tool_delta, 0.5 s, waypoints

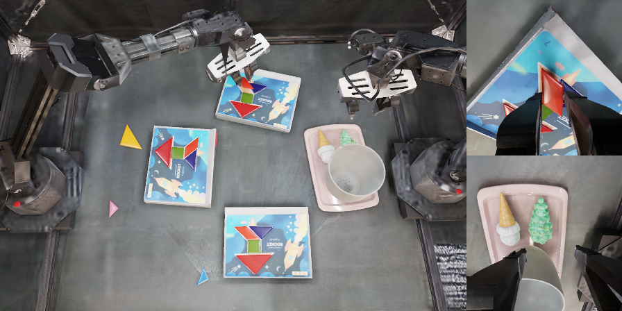R 294 774 414, 2 100 -2, 99 -2 12, 45. L 30 863 550, 10 99 7, 83 -12 54, 20. Camera 918, 0 93 37, 100 0 0

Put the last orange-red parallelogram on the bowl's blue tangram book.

R500500500500500500500 L501499508500500500488
